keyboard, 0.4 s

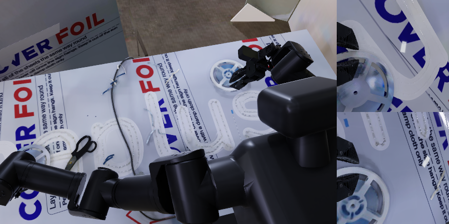R 287 947 597, -48 88 4, 9 0 100, 20. L -599 986 171, -42 88 21, 44 0 90, 20. Camera 1009, 0 90 43, 100 0 0

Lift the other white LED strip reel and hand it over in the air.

R> r1 x1 L> a1 x20
